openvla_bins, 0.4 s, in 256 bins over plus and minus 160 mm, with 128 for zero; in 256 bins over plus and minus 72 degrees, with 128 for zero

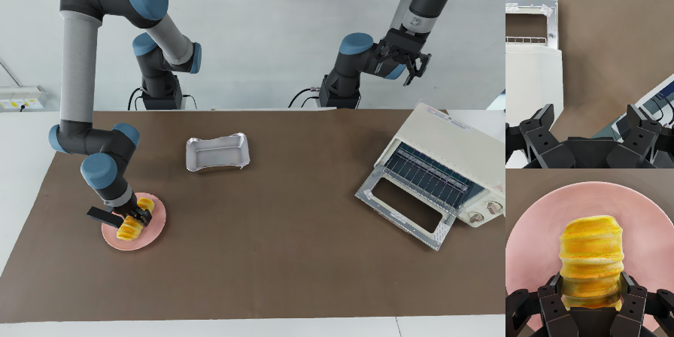R -374 161 929, -2 56 83, -94 -29 18, 62. L 418 -276 878, -4 59 81, -77 -53 35, 85. Camera 890, 2 -56 -83

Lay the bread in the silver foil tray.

127 128 127 128 128 128 64 128 128 128 128 128 128 255
